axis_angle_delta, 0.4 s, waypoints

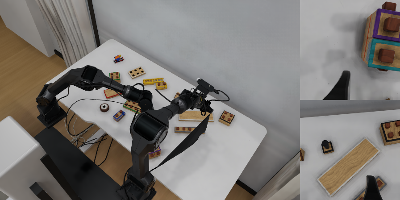R 437 -278 265, 66 3 -75, -3 -100 -6, 41. L 226 -159 98, -13 -27 -95, -95 32 4, 85. Camera -242 -561 1182, 46 40 -79, 66 -75 0

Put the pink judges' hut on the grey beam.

right position: -0.1 0.0 -0.1; rotation: -0.15 0.54 -0.83 0.5; gripper: 4.1
left position: 3.1 4.1 1.0; rotation: 0.05 0.37 0.93 40.7; gripper: 8.5
